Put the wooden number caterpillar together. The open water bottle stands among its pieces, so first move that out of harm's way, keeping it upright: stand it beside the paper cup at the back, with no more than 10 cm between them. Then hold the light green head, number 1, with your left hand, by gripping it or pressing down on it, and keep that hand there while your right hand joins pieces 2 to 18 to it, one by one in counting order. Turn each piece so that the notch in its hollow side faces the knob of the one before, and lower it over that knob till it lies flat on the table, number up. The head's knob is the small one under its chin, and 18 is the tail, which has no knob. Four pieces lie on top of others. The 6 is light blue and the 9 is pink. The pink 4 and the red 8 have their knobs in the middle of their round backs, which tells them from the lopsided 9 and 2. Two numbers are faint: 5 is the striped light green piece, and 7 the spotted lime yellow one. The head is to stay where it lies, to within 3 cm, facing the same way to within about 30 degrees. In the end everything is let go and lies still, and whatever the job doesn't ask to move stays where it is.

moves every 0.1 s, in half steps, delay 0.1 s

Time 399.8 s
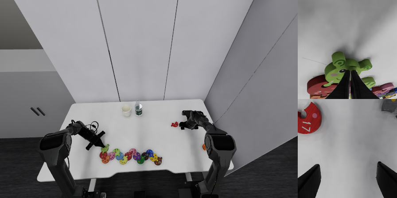C546 R573707376499598522600501503068 L426716344552584484565473571000

R552500542498508499500 L498506496
R544504536498506499500 L498508496
R539510533497506501500 L498508496
R536512533497506501500 L498508496
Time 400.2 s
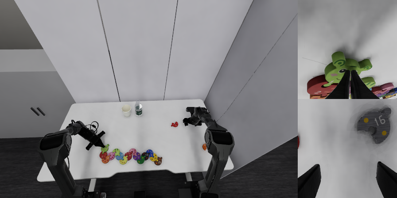C546 R582707384500597523600500498068 L426716344552584484565473571000

R532510528497506501500 L498508496
R526506523 L498508496
R520504514 L498506496
R516502512 L498508496
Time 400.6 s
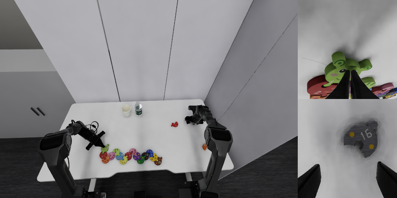C546 R586709389501597522600500495068 L426716344552584484565473571000

R514504511 L498508496
R514504511498502499500 L498508496
R516504512 L498506496
R516504512498504499500 L498508496
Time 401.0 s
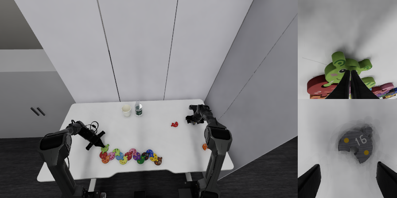C546 R588710390501597522600500495068 L426716344552584484565473571000

R514502511 L498508496
R511502504 L498508496
R508500502 L498508496
R507498500 L498508496
